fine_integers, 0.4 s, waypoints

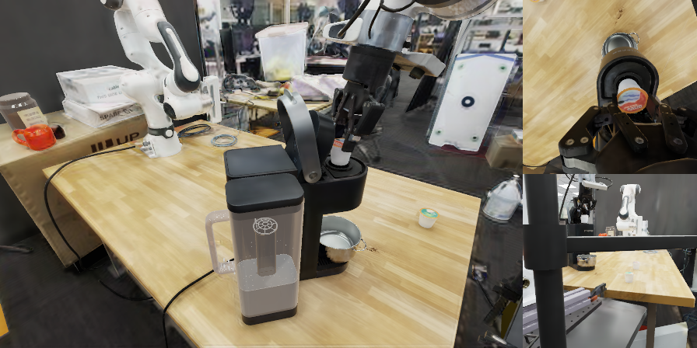R 530 174 326, 10 18 -98, -88 48 0, 49. Camera 259 589 527, 69 -53 -50, -62 -78 -3
53047,17422,32645,-15089,25489,1592,4931

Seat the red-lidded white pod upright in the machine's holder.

53114,17555,30251,-15146,25437,1631,919
